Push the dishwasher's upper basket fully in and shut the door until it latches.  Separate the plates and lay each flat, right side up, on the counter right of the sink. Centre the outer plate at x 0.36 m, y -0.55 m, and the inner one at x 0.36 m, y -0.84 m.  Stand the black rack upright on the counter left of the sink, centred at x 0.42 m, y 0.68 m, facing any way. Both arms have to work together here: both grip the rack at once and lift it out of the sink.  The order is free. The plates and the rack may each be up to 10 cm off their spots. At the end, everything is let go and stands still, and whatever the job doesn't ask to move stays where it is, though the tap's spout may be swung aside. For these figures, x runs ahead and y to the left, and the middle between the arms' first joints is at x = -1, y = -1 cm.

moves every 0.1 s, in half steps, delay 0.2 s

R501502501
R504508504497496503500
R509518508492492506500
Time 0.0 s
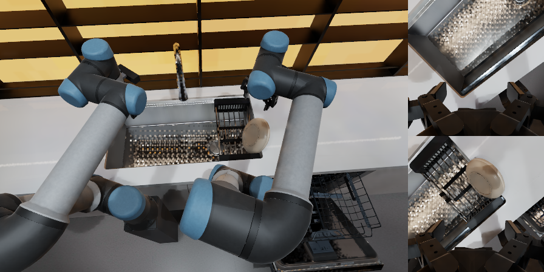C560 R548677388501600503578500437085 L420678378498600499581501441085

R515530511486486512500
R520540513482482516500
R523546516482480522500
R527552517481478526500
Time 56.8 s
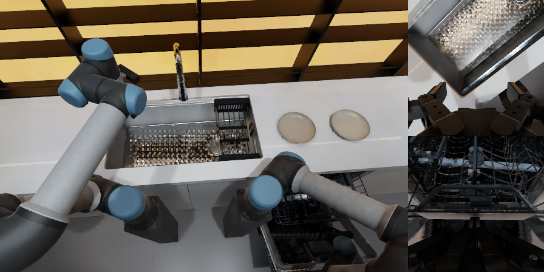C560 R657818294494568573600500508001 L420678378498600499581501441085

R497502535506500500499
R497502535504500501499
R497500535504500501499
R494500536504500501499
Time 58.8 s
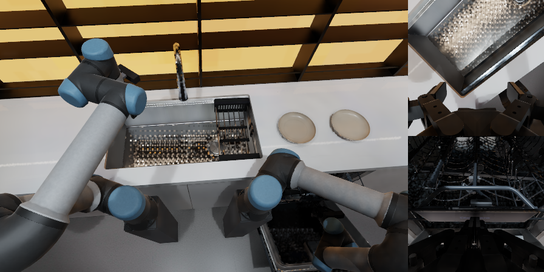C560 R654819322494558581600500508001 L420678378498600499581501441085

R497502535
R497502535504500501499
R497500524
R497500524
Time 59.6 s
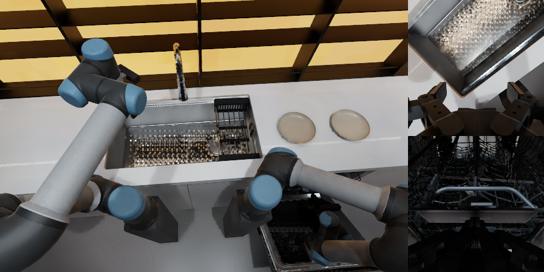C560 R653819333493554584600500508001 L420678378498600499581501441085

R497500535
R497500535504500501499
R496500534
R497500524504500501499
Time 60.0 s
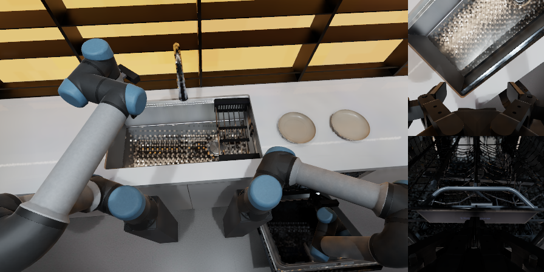C560 R653819338493552585600500508001 L420678378498600499581501441085

R497500524
R497500527
R497502533
R497502533
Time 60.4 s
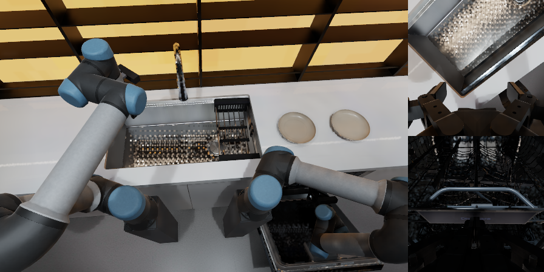C560 R653819343493551586600500508001 L420678378498600499581501441085

R496500534
R494500536
R494500536
R496500534501500501499
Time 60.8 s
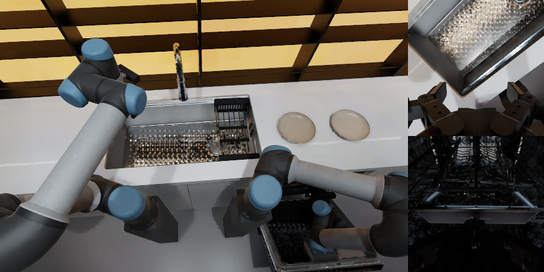C560 R652819349493551586600500508001 L420678378498600499581501441085

R497500524
R495500523
R496500521
R498500526
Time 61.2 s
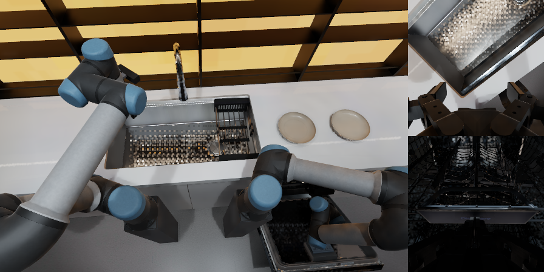C560 R652819354493550586600500508001 L420678378498600499581501441085

R498500523
R496500521
R496500519
R496500519
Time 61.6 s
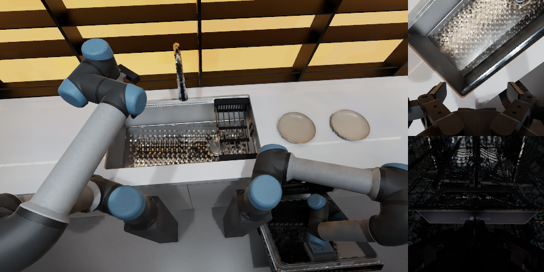C560 R652819358493550586600500508001 L420678378498600499581501441085

R496500516
R496500516
R496500513
R496500513
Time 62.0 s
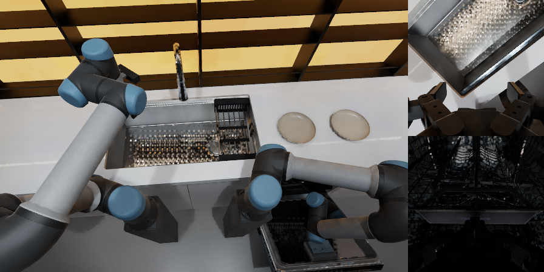C560 R651819361493550586600500508001 L420678378498600499581501441085

R496500510
R496500510
R496500510
R496500510
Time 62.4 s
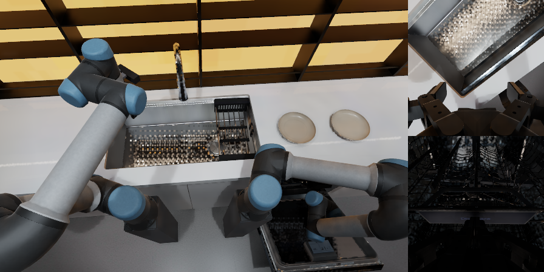C560 R651819362493550586600500508001 L420678378498600499581501441085

R497500509
R497500509
R496500507
R499500507
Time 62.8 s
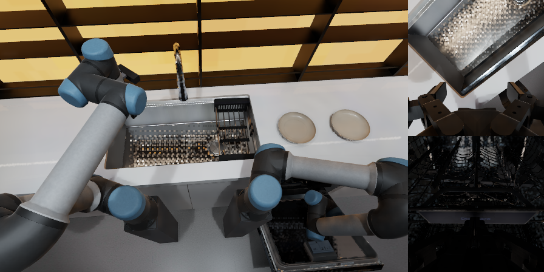C560 R651819364493550586600500508001 L420678378498600499581501441085

R497500506
R499500507
R499502507
R499502507
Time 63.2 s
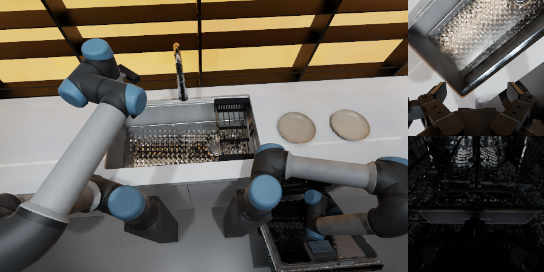C560 R651819365493550586600500508001 L420678378498600499581501441085

R499500507
R499500507
R500500506
hold
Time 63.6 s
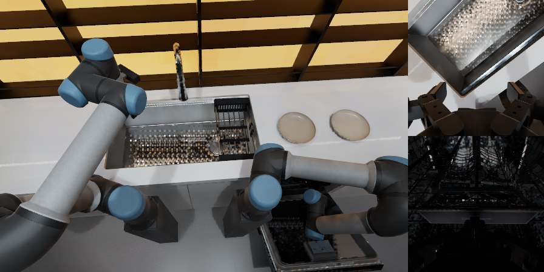C560 R651819366493550586600500508001 L420678378498600499581501441085

hold
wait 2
R508502491
R528510458497502497499
R556520410491504495499
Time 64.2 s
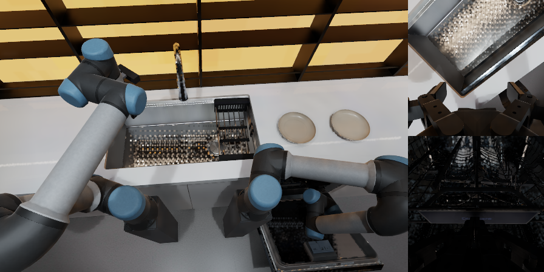C560 R651819366493550586600500508001 L420678378498600499581501441085

R583526356486504495499
R595524310483504495499
R594518265481504494499
R578508228481504494499
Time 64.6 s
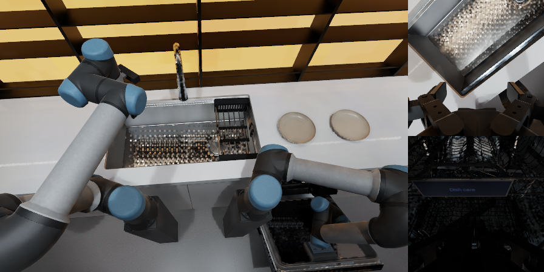C560 R660823349495555583600499507001 L420678378498600499581501441085

R553494200481502496499
R527490301489500498499
R504478296489500498499
R481466266490498499499
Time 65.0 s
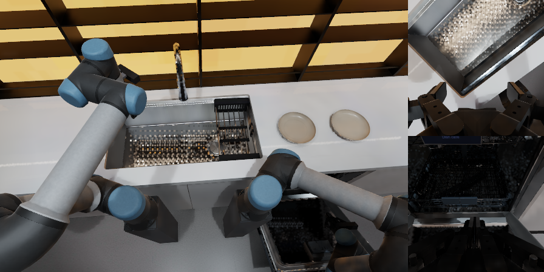C560 R673825296498564576600498505001 L420678378498600499581501441085

R481468294490500499499
R461462308493498502499
R441450300493498502499
R411432253494496500499
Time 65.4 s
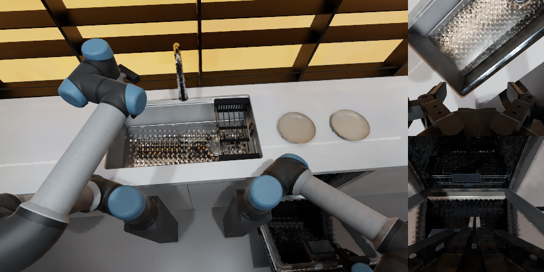C560 R669821266497567574600499506001 L420678378498600499581501441085

R408434299497498500499
R421446350
R449462406
R476480456
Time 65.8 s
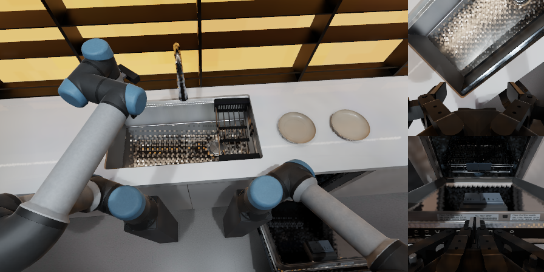C560 R653810227494569573600500508001 L420678378498600499581501441085

R494490483
R500494492
R500494492
R500494492
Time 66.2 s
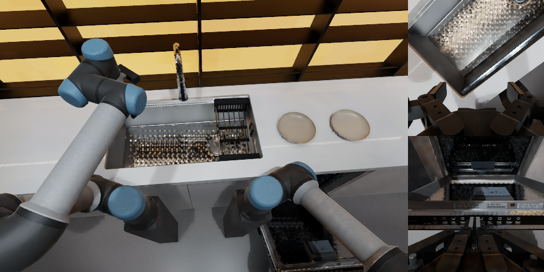C560 R650808222495569572600500508001 L420678378498600499581501441085

R500496494
R501496496
hold
hold
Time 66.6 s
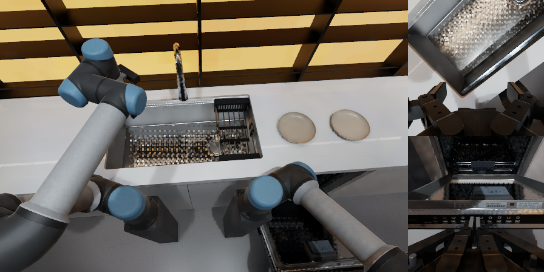C560 R650808221495569572600500507001 L420678378498600499581501441085

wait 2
R499512499503498500499
R500524497507498501499
R500534497510500501499
R500536500510500501499
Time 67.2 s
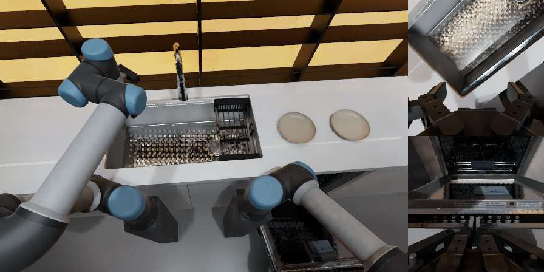C560 R650809220494568573600500508001 L420678378498600499581501441085

R499538501510500501499
R497538503511500502499
R497538503511500502499
R497538503511500502499
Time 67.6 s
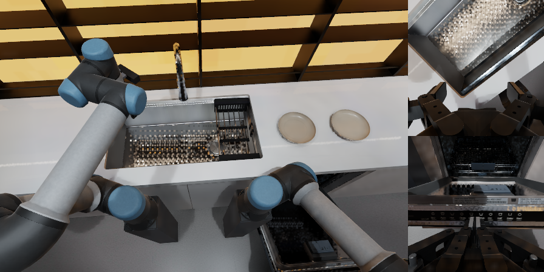C560 R650814220494564576600500508001 L420678378498600499581501441085

R499538504510500501499
R499538504511500502499
R499540504513500501499
R497540503513500501499
